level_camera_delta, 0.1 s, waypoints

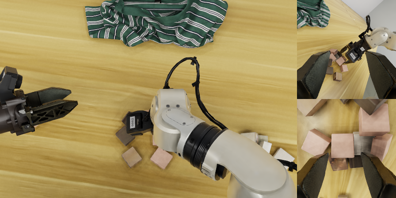R 33 736 182, -1 100 0, -3 0 100, 44. L -132 598 206, 92 18 36, 38 -70 -60, 50. Camera 774, 0 95 32, 100 0 0

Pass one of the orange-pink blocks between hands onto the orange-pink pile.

R501507499501499499456 L500500499500500500501
